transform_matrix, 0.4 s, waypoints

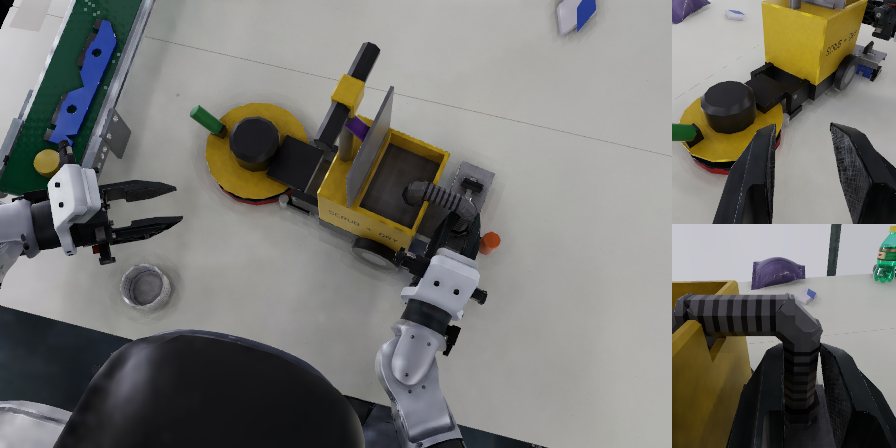R 309 -124 106, 99 -17 0, -17 -99 -3, 18. L 242 185 128, 48 -84 -26, -87 -50 1, 30. Camera 83 -36 761, 27 7 -96, 24 -97 0
right matrix: -0.008 -0.169 0.986 0.309 -0.031 -0.985 -0.169 -0.124 0.999 -0.032 0.003 0.106; gripper: 0.018
left matrix: 0.137 -0.867 0.479 0.242 -0.227 -0.498 -0.837 0.185 0.964 0.006 -0.265 0.128; gripper: 0.030

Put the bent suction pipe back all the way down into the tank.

right matrix: 0.020 -0.175 0.984 0.308 -0.015 -0.985 -0.174 -0.124 1.000 -0.012 -0.022 0.095; gripper: 0.005
left matrix: 0.140 -0.867 0.479 0.241 -0.226 -0.499 -0.837 0.185 0.964 0.009 -0.265 0.127
